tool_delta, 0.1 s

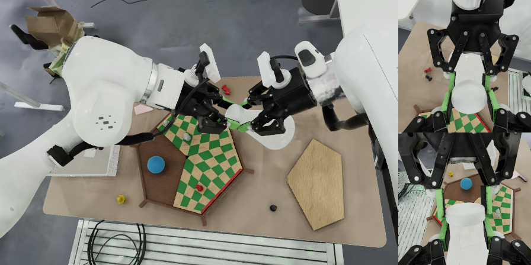R 0 531 230, -86 50 -11, -5 13 99, 47. L -21 511 231, 73 69 -6, 14 -23 -96, 52. Camera 853, -18 92 35, 98 19 0

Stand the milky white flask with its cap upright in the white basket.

R497500499500500500514 L501501500500500501460
